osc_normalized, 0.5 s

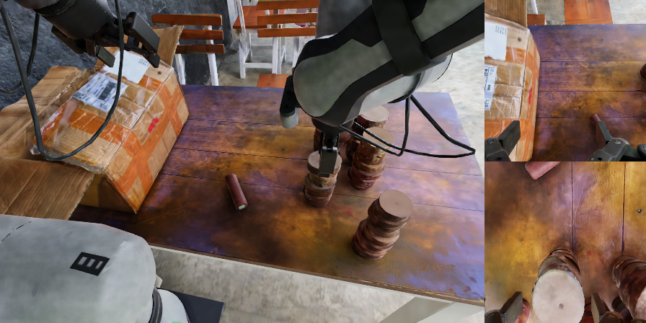R 365 -15 153, 0 -1 -100, 100 0 0, 78. L 350 339 385, 47 -1 -88, 0 -100 2, 88. Camera -38 25 617, 61 23 -76, 22 -97 -11

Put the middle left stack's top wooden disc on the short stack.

[0.039, -0.007, 0.353, -0.004, -0.001, 0.110, -0.76, 0.000, 0.000, 0.000, 0.000, 0.000, 0.000, -1.00]
